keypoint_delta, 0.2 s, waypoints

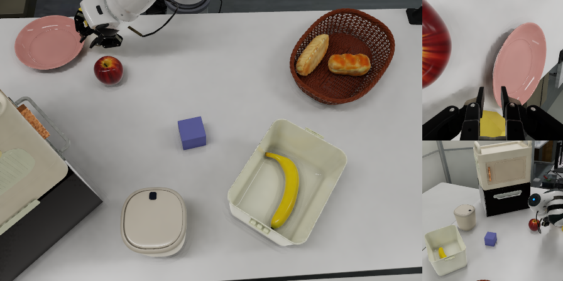R -338 798 677, -64 76 12, -75 -65 14, 27. Camera 858, 1 91 42, 100 -2 0

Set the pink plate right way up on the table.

R488512502497496500504502499
